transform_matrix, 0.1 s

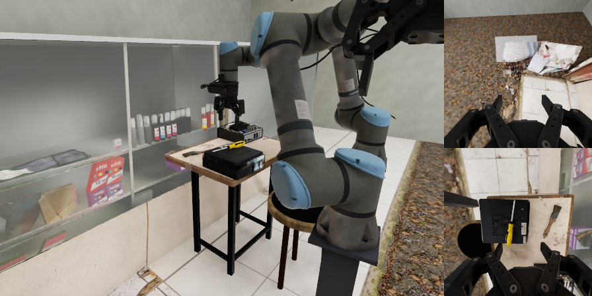R 534 25 179, 0 1 -100, 99 -17 0, 88. L -53 683 427, 0 49 -87, 100 -3 -1, 87. Camera -31 1000 469, 49 -80 -34, -85 -52 0
right matrix: 0.168 0.986 0.004 0.534 0.986 -0.168 0.006 0.025 0.007 0.003 -1.000 0.179; gripper: 0.088
left matrix: 0.029 1.000 0.002 -0.053 0.871 -0.026 0.490 0.683 0.490 -0.013 -0.871 0.427; gripper: 0.087

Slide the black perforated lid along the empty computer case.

right matrix: 0.150 0.989 0.006 0.535 0.989 -0.150 0.004 0.029 0.005 0.005 -1.000 0.177
left matrix: 0.015 1.000 -0.003 -0.058 0.873 -0.012 0.488 0.682 0.488 -0.010 -0.873 0.427
